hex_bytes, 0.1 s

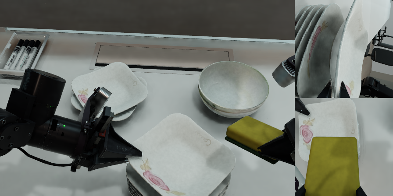R 179 381 265, -55 78 29, 72 27 64, 47. L -25 481 310, 90 43 0, 43 -90 -3, 10. Camera 609, 0 74 68, 100 0 0

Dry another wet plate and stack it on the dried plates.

8008008008087F680AF907FD7FD804800800800FFF
